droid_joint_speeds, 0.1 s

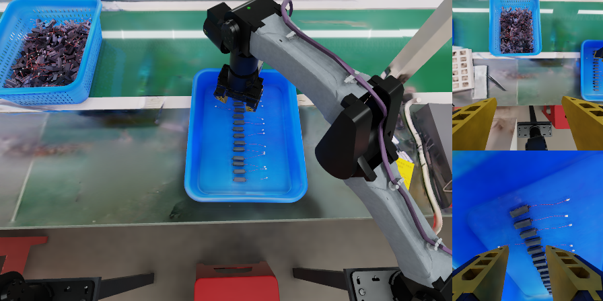R joints 36 157 155 -84 0 58, 428 -44 37, 6 3 -100, -38 -92 -5, 51. L joints 13 76 98 -83 7 10, 274 392 317, 50 -1 -87, 1 -100 2, 93. Camera 62 0 547, 41 -2 -91, -3 -100 1

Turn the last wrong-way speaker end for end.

[0.00, 0.12, 0.10, -0.07, 0.00, 0.03, 0.44, 0.00, 0.00, 0.00, 0.00, 0.00, 0.00, 0.00]
